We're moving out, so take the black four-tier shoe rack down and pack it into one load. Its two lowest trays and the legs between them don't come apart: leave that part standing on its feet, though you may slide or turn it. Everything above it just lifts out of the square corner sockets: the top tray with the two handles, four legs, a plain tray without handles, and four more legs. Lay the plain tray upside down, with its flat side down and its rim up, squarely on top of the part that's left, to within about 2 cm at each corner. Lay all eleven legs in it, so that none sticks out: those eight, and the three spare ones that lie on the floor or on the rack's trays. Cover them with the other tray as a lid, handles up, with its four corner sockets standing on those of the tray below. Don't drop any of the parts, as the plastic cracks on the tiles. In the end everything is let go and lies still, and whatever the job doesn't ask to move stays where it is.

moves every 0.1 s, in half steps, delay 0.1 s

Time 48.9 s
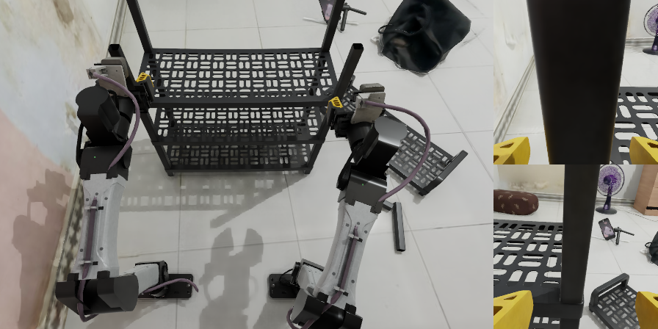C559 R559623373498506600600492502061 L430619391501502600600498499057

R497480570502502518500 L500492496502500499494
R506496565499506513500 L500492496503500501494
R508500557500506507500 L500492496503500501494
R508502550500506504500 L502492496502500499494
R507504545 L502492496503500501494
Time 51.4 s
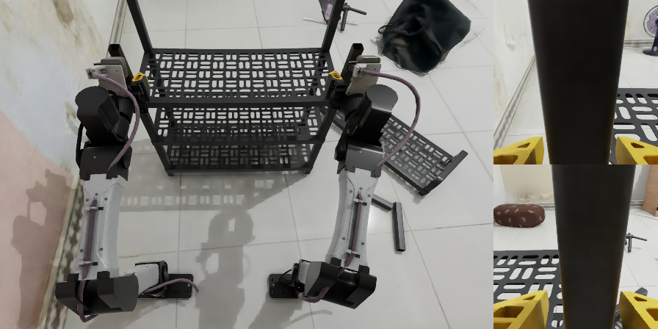C559 R557619388497504600600500503041 L430619391501501600600498499042

R504516514
R504516514
R504516514
R504518514
R504520514494502502500
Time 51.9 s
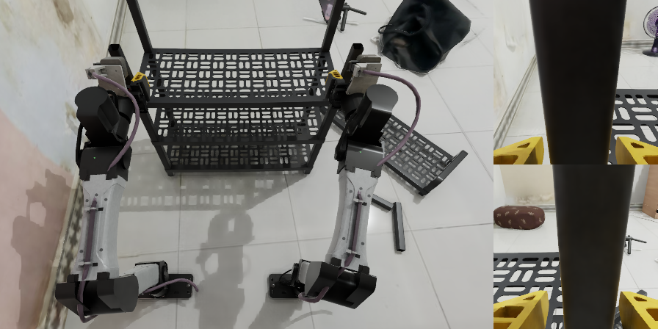C559 R557618388497503600600499503041 L430618391501501600600498499042

R504520514494500502500
R503520512
R502516511
R501516509
R501516509
R503516508497500502495 L500500500499500498495
R501516509497500502495 L500500500499502498495
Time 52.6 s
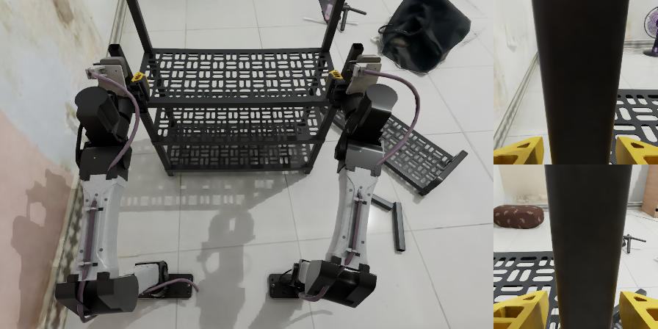C559 R557619389497504600600499503040 L429618391500501600600498500040

R501516509497500502494 L500500500500502500494
R503516508496500500494 L500500500500502500494
R503516508496500500494 L503500501500502500494
R503516508496500500494 L504500500500502500494
R501516509496500500494 L504500500500502500494
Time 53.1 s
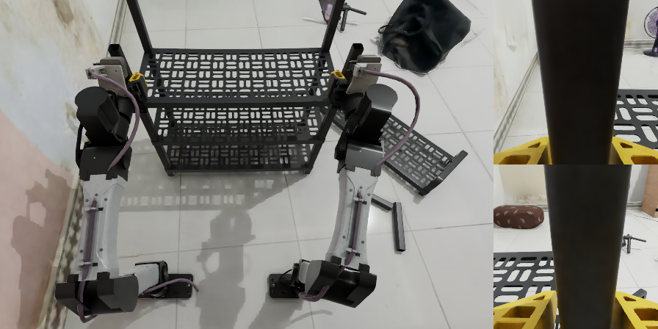C559 R557619389497504600600500503030 L429618391500501600600498500030

R503516508496500500494 L503500501500502500494
R503514508496500500494 L503500501500502500494
R501514509496500500494 L503500501500502500494
R501514509496500500494 L503500501500502500494
R503514508496500500495 L502500499500502500495
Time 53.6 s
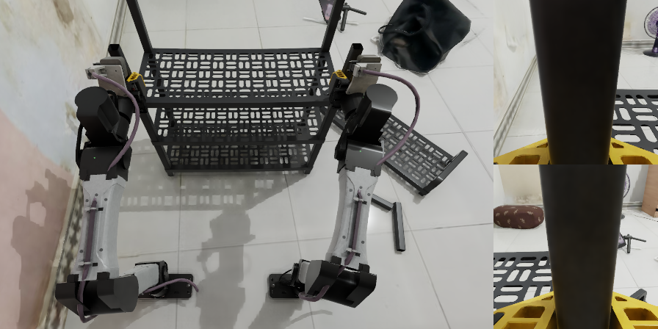C559 R557619389497504600600500503022 L429618391500501600600498500022

R503514508496500500495 L503500501500502500495
R499494498502500499507 L502488496503502501507
R496474490506500498500 L505476492506502501500
R495454484511500495500 L505454485510500501500
R493434478516500495500 L504432481517500501500
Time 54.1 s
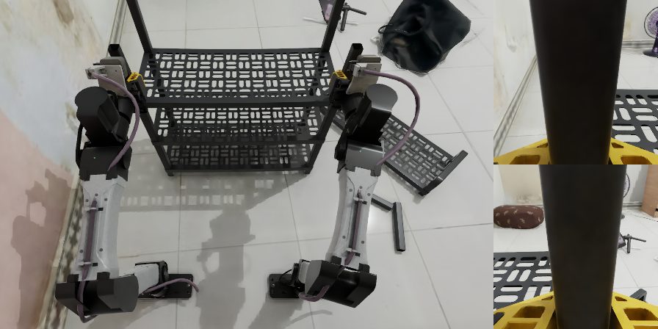C559 R557619389497504600600500503022 L429618391500501600600498500022

R491412470522500493500 L503412472522500500500
R490402466525500494500 L503406467523500502500
R483412459520500494500 L504410455520500502500
R477420448516502495500 L507418444515500502500
R468458438502502496500 L509452433504500502500
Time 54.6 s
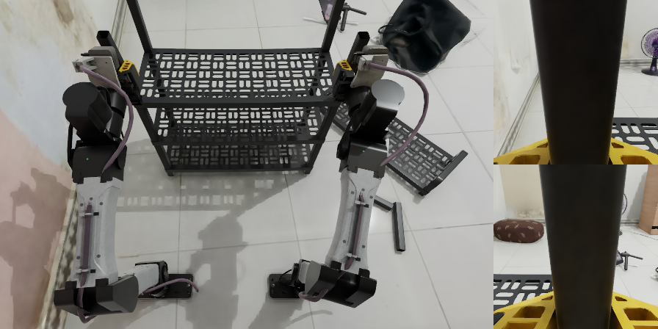C559 R556608386497495600600497503022 L430605386500490600600499499022

R464488428492504498500 L512480429494498502500
R469518437485506498500 L513516442482498502500
R475540450479506497500 L512536455478498502500
R483564466475506497500 L507550467475498502500
R490584480470506498500 L506564475472500501500
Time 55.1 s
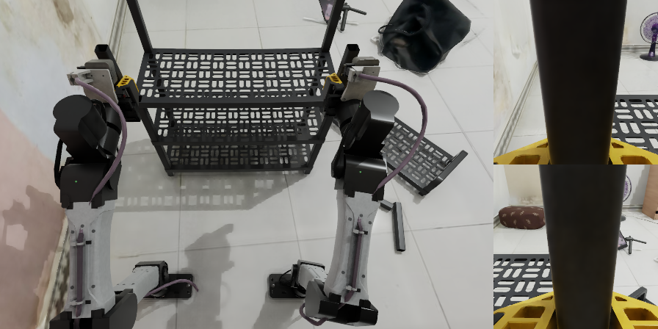C559 R549611374497506600600499503022 L432608374500501600600499500022

R491590486467504497500 L505578482469500500500
R493590485467504497500 L507592489467500500500
R495558489481502496500 L506570498475500502500
R495556489481502496500 L506570498475500502500
R493566485478502495500 L506578494472500501500
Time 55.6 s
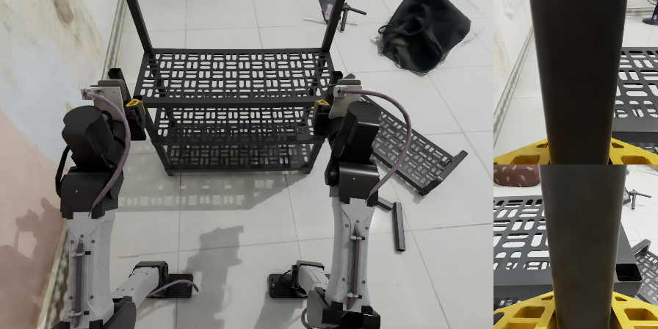C559 R546628371499527596600500501022 L433622370501519598600498499022

R490584485471500495500 L506596491467500500500
R494566487478500495500 L504576495474500500500
R494566487478500495500 L505574492474498500500
R492572484476500496500 L507582489471498499500
R490584480472498497500 L508596486466498498500
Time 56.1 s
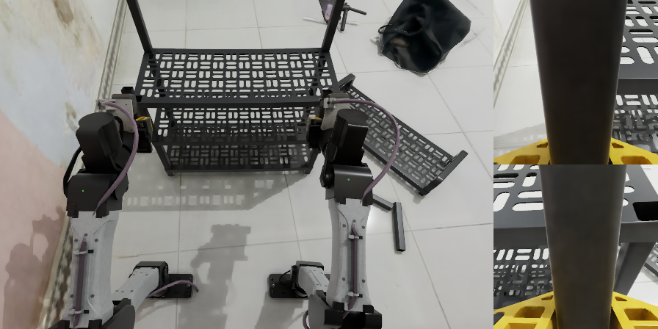C559 R545643369499544590600500502022 L435638369501537593600498499022

R496558486481500496500 L504570491476498499500
R495558484481500496500 L504568491476498499500
R493566481476498496500 L504576488473498498500
R492586477469498496500 L506594484467498497500
R495558484479498497500 L504568488475498497500
